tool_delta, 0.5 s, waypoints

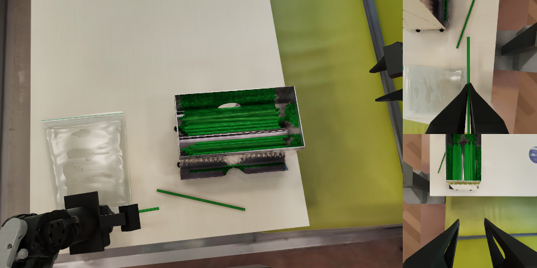R 337 590 261, -45 89 4, -10 -9 99, 48. L -140 771 48, 34 92 19, 15 14 -98, 4. Camera 844, 5 96 27, 100 -5 0

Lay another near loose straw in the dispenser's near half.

R500500500500500500502 L599452433503506504496
